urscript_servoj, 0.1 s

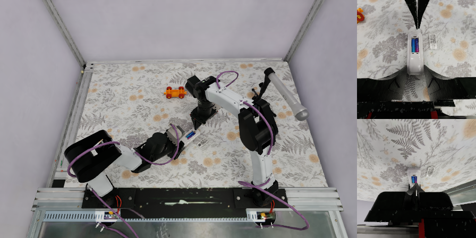R joints 34 119 96 -70 0 82, 295 -63 68, -3 -1 -100, -74 -67 3, 0. L joints -52 95 21 47 -2 -2, 234 17 19, 59 -68 -44, -75 -66 1, 46. Camera -179 -5 954, 50 3 -86, 0 -100 -3
servoj([0.5884, 2.0696, 1.6759, -1.2198, -0.0052, 1.4227]) # right
rq_move(255) # right
servoj([-0.9081, 1.6601, 0.3709, 0.8277, -0.0427, -0.0324]) # left
rq_move(116) # left

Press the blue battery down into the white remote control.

servoj([0.5852, 2.0574, 1.6808, -1.2269, -0.0054, 1.4230]) # right
servoj([-0.9122, 1.6749, 0.3530, 0.7616, -0.0474, -0.0312]) # left
rq_move(252) # left
